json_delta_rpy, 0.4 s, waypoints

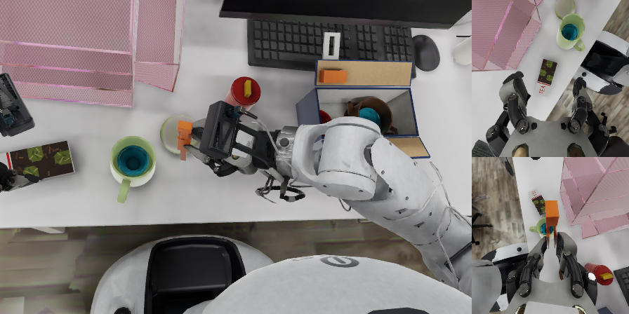R 314 99 209, 22 82 -53, 96 -26 0, 18. L 299 351 193, 29 -50 -82, -87 -50 0, 88. Camera 151 189 851, 20 -24 -95, -4 -97 24

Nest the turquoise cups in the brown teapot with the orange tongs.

{"right": {"position": {"x": 10.8, "y": 48.4, "z": -5.6}, "rotation": {"roll": -0.4, "pitch": 0.0, "yaw": 0.2}, "grip": 0.13}, "left": {"position": {"x": -0.1, "y": -0.2, "z": 0.2}, "rotation": {"roll": 0.0, "pitch": -0.1, "yaw": 0.1}}}
